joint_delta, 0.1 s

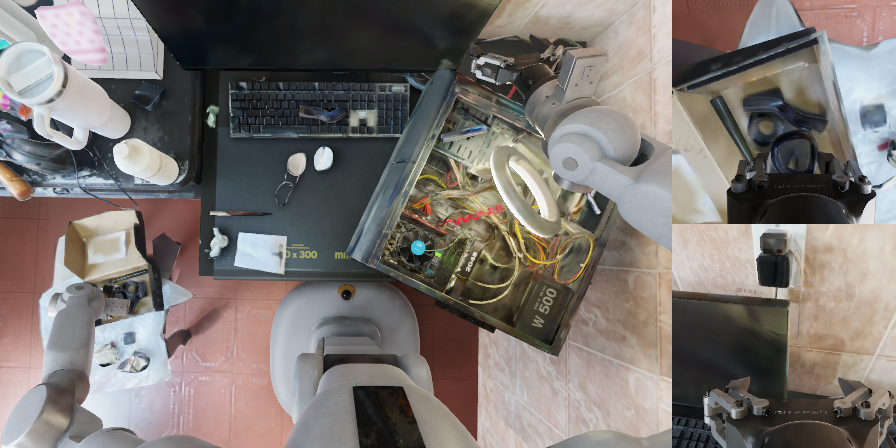R joints -121 -45 67 106 128 -3 29, 657 -221 312, 80 12 -59, 16 -99 1, 102. L joints 76 -36 2 -39 43 -16 31, 118 711 -265, -8 20 -98, -99 8 10, 54. Camera 295 74 971, 5 -2 -100, 2 -100 2

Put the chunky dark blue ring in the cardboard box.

L492492505514505495494459
